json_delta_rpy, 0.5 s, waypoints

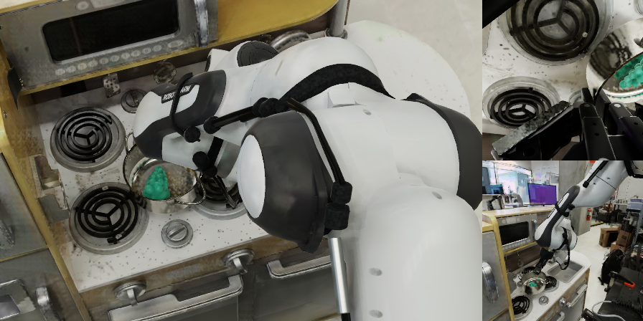R 708 50 160, 28 26 -93, -45 89 11, 7. Camera 1 151 1290, 50 -13 -86, -26 -97 0

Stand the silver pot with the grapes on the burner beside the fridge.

{"arm": {"position": {"x": -19.0, "y": 57.0, "z": 17.2}, "rotation": {"roll": -1.4, "pitch": -0.2, "yaw": -7.4}, "grip": 0.00}}
